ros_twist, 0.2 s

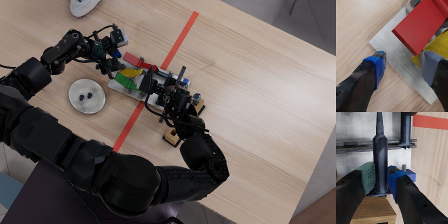R 314 -64 82, 33 33 -88, 93 5 37, 13. L 338 111 39, 33 -44 -83, -64 -75 14, 33. Camera -54 -264 1370, 23 13 -96, 48 -88 0

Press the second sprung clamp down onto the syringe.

right_twist: {linear: {x: 0.029, y: 0.081, z: -0.076}, angular: {x: 0.00, y: -0.02, z: 0.03}}
right_gripper: {position: 0.000}
left_twist: {linear: {x: 0.001, y: -0.001, z: 0.001}, angular: {x: 0.00, y: 0.00, z: -0.01}}
left_gripper: {position: 0.034}
